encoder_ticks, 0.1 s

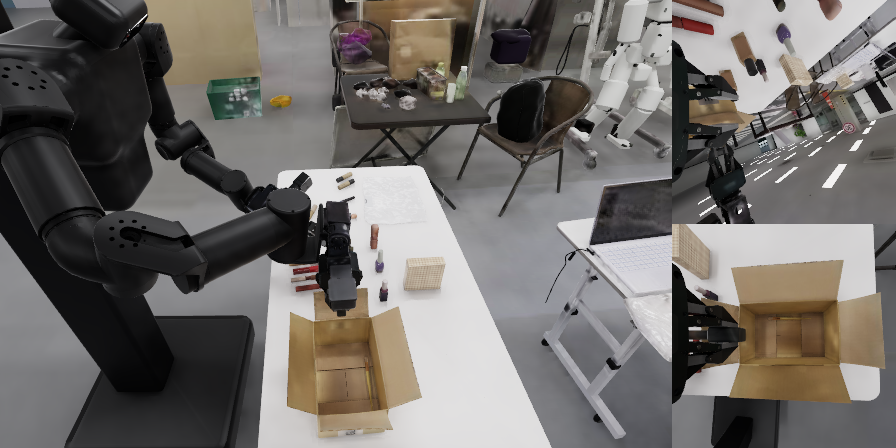R joints -58 -44 71 -91 -159 -40 -80, 504 -264 198, 4 -1 -100, -100 -6 -4, 20. L joints -1 14 -36 -92 75 -1 1, 462 -36 178, 80 -58 -15, -13 -41 90, 34. Camera 492 -793 860, 0 77 -64, 100 -1 0
1384,1548,2855,1015,233,1587,1137,20,2034,2207,1635,1003,2899,2042,2058,34

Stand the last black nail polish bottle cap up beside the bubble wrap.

1375,1535,2848,958,213,1566,1163,0,2020,2222,1615,1006,2909,2029,2060,34
